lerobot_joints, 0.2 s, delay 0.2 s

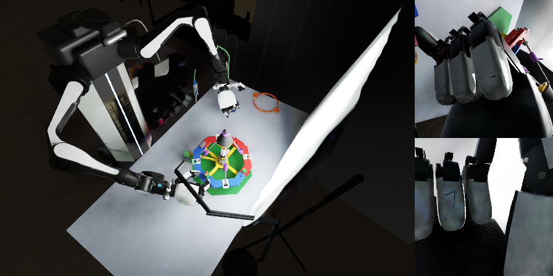R joints -34 -71 82 16 28 -11, 532 -31 140, -6 100 2, -100 -6 3, 33, tips 39 97 68, 40 40 73, 23 74 8, 39 72 -5, 53 72 -17. L joints 89 -40 63 7 -61 64, 342 388 52, -16 -12 -98, 79 -61 -6, 20, tips 31 -95 70, 31 -49 73, 20 -74 9, 32 -73 -5, 47 -73 -20. Camera 792 -290 1024, -36 40 -84, 74 67 0
{"right_j1.pos": -34.4, "right_j2.pos": -70.7, "right_j3.pos": 82.2, "right_j4.pos": 16.5, "right_j5.pos": 28.4, "right_j6.pos": -11.0, "right_grip.pos": 34, "right_thumb_x.pos": 39.0, "right_thumb_y.pos": 96.8, "right_thumb_z.pos": 67.9, "right_index_x.pos": 40.0, "right_index_y.pos": 39.7, "right_index_z.pos": 73.3, "right_middle_x.pos": 23.3, "right_middle_y.pos": 73.7, "right_middle_z.pos": 8.2, "right_ring_x.pos": 38.7, "right_ring_y.pos": 71.9, "right_ring_z.pos": -4.9, "right_little_x.pos": 52.6, "right_little_y.pos": 72.3, "right_little_z.pos": -16.8, "left_j1.pos": 89.1, "left_j2.pos": -40.5, "left_j3.pos": 63.1, "left_j4.pos": 6.6, "left_j5.pos": -60.6, "left_j6.pos": 64.0, "left_grip.pos": 21, "left_thumb_x.pos": 30.9, "left_thumb_y.pos": -95.4, "left_thumb_z.pos": 70.2, "left_index_x.pos": 30.9, "left_index_y.pos": -48.7, "left_index_z.pos": 72.7, "left_middle_x.pos": 19.5, "left_middle_y.pos": -73.8, "left_middle_z.pos": 8.9, "left_ring_x.pos": 32.2, "left_ring_y.pos": -72.9, "left_ring_z.pos": -4.6, "left_little_x.pos": 47.3, "left_little_y.pos": -72.7, "left_little_z.pos": -19.9}

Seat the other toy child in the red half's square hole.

{"right_j1.pos": -34.4, "right_j2.pos": -70.7, "right_j3.pos": 82.2, "right_j4.pos": 16.5, "right_j5.pos": 28.4, "right_j6.pos": -11.0, "right_grip.pos": 40, "right_thumb_x.pos": 39.0, "right_thumb_y.pos": 96.1, "right_thumb_z.pos": 67.7, "right_index_x.pos": 40.0, "right_index_y.pos": 40.5, "right_index_z.pos": 73.1, "right_middle_x.pos": 23.3, "right_middle_y.pos": 73.7, "right_middle_z.pos": 8.1, "right_ring_x.pos": 38.7, "right_ring_y.pos": 71.9, "right_ring_z.pos": -4.9, "right_little_x.pos": 52.6, "right_little_y.pos": 72.3, "right_little_z.pos": -16.9, "left_j1.pos": 83.6, "left_j2.pos": -42.1, "left_j3.pos": 71.8, "left_j4.pos": 21.5, "left_j5.pos": -61.8, "left_j6.pos": 42.2, "left_grip.pos": 0, "left_thumb_x.pos": 30.9, "left_thumb_y.pos": -95.4, "left_thumb_z.pos": 70.2, "left_index_x.pos": 30.9, "left_index_y.pos": -48.8, "left_index_z.pos": 72.7, "left_middle_x.pos": 19.5, "left_middle_y.pos": -73.8, "left_middle_z.pos": 8.9, "left_ring_x.pos": 32.1, "left_ring_y.pos": -72.9, "left_ring_z.pos": -4.7, "left_little_x.pos": 47.3, "left_little_y.pos": -72.7, "left_little_z.pos": -19.9}
